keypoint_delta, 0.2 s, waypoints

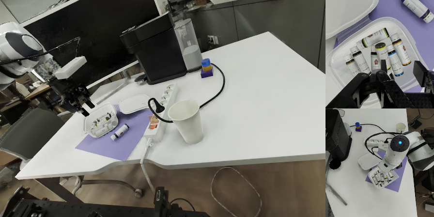R -417 232 545, 13 99 2, -14 4 -99, 46. Camera 357, -21 52 83, 93 38 0

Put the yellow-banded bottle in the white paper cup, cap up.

R505516516490500506508498496
